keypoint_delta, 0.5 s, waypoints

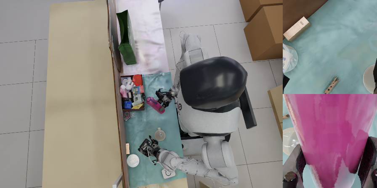R 131 1386 285, -68 41 -61, -34 56 75, 65. L 22 1274 13, -63 65 43, 60 5 80, 101. Camera 1489, 0 96 27, 100 0 0

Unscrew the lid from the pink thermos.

R464528481550479484536408403 L490466564622520490547516608
